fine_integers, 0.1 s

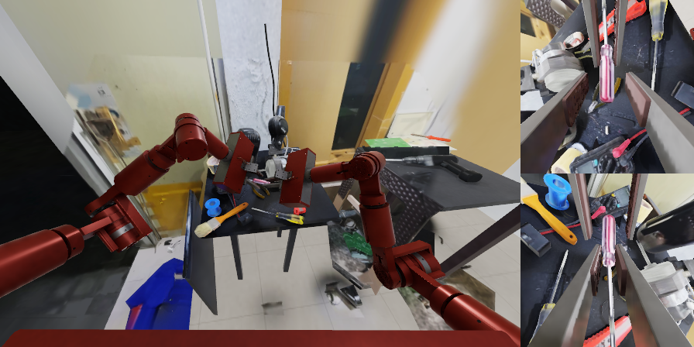R 567 -26 117, 51 63 -58, 84 -22 50, 14. L 572 9 123, 35 -49 -80, -83 24 -50, 40. Base. Head 0 37. Camera 107 1 513, 79 0 -61, 0 -100 0
56665,-2607,11727,-19315,-18924,-13812,1392,57239,924,12337,-16615,24559,-9862,3980,0,0,0,-1,6477

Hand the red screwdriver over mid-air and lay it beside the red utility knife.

56678,-2596,11752,-19306,-18930,-13847,0,57239,924,12337,-16615,24559,-9862,4008,-1,-2,6,-1,6473
